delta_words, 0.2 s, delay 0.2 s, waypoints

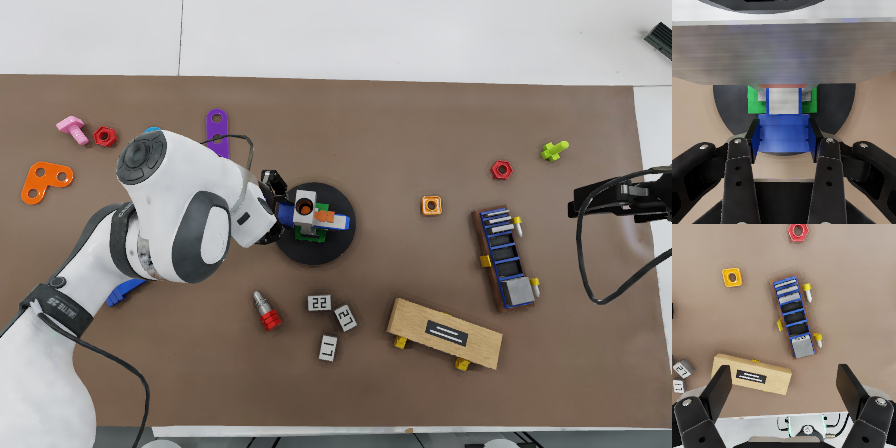R 367 433 84, -1 100 0, 100 1 -8, 88. L -88 676 125, 35 94 -2, -12 2 -99, 46. Camera 765, 2 99 16, 100 -2 0

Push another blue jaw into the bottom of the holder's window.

R right 0 L right 23 down 12 away 4 tipnear 1 tipleft 1 close 40
